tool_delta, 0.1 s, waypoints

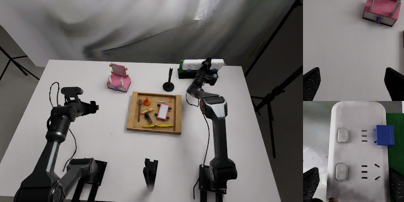R 351 808 741, 49 -3 87, 1 100 3, 85. L -312 703 391, -3 78 62, 100 0 5, 84. Camera 930, 0 86 51, 100 0 0

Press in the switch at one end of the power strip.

R500506490497499500501 L500501500500500499501
